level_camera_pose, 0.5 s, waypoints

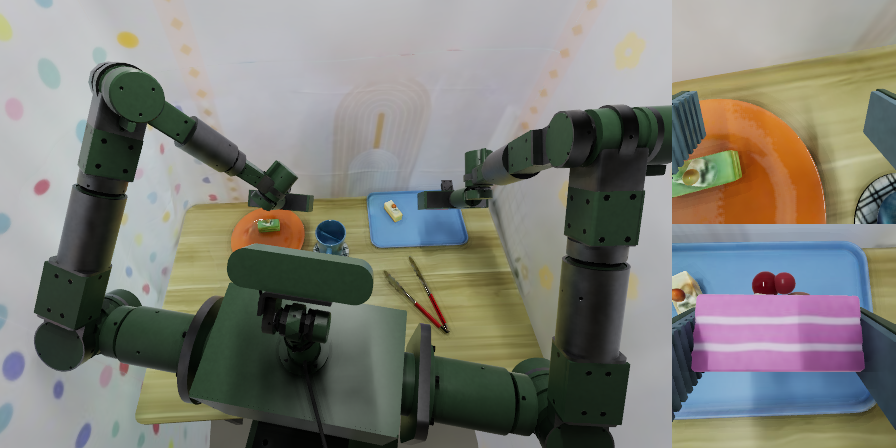R 283 809 612, -2 83 56, 100 0 2, 64. L -133 828 635, 9 79 60, 99 -1 -13, 83. Camera 949, 0 83 56, 100 0 0
R571702403498583556600500502064 L467707409509579560599499487083

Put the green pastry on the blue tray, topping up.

R570702404499583556600500502053 L447716404493580560599500512082
